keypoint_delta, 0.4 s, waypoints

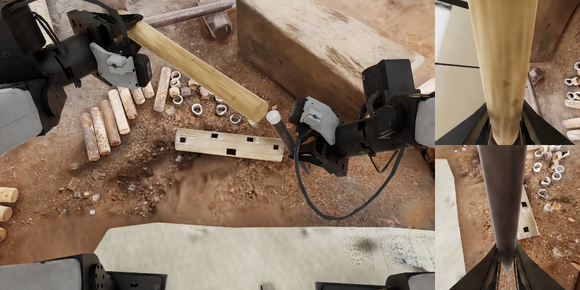R 140 535 243, -64 75 16, 32 7 94, 19. L -140 369 388, 65 23 72, 0 95 -30, 34. Camera 666, -2 90 43, 100 2 0

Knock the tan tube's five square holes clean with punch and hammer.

R462472500613557502594549467 L435534478407538524405607514
